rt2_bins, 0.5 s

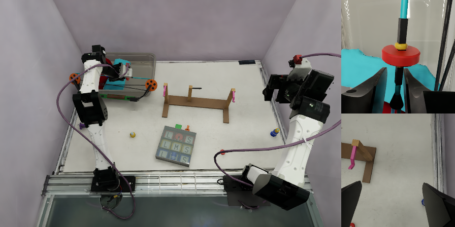R 291 -383 323, 86 1 -51, 1 -100 -1, 82. L 542 299 130, 32 -57 -76, -90 5 -42, 22. Camera -172 23 944, 51 2 -86, 0 -100 -2

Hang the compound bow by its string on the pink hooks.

0 128 128 128 128 128 128 0 128 131 128 128 127 129 186
